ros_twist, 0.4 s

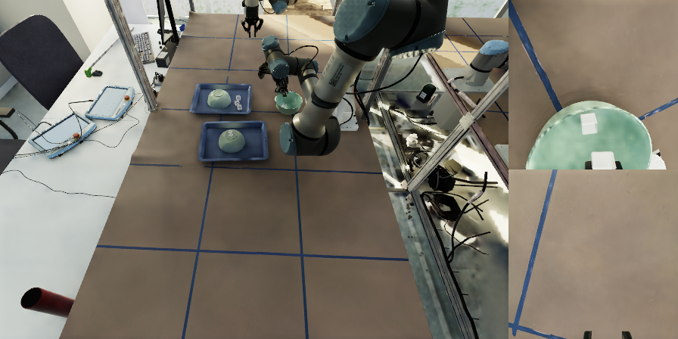R 449 -506 177, 0 0 -100, -97 -25 0, 30. L 257 -25 115, -31 -12 -94, -35 -91 24, 22. Camera 382 1126 999, 2 -59 -81, -100 -3 0

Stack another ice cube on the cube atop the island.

right_twist: {linear: {x: 0.000, y: 0.000, z: 0.000}, angular: {x: 0.00, y: 0.00, z: 0.00}}
right_gripper: {position: 0.030}
left_twist: {linear: {x: 0.294, y: 0.226, z: -0.018}, angular: {x: 0.25, y: -0.13, z: 0.04}}
left_gripper: {position: 0.000}
